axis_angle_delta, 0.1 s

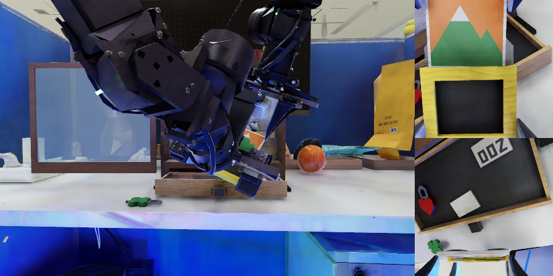R 425 -97 125, 23 29 -93, -43 -83 -36, 52. L 379 -48 61, 87 -25 -43, -41 -85 -33, 65. Camera -39 -17 124, 100 0 -3, 0 -100 0

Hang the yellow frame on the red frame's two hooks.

right position: -0.1 0.0 -0.3; rotation: -0.46 0.45 0.76 1.0; gripper: 1.2
left position: -0.1 0.3 -0.4; rotation: 0.52 0.83 -0.21 0.5; gripper: 2.5
